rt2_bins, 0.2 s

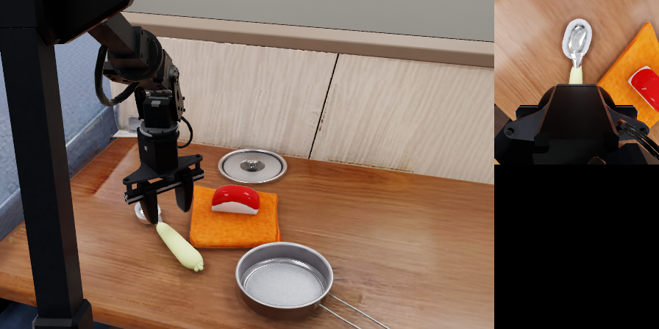R 299 78 50, -1 0 -100, 81 -59 -1, 37. Camera -180 -172 419, 83 26 -50, 30 -95 0

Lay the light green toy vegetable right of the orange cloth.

0 127 129 127 128 127 123 89
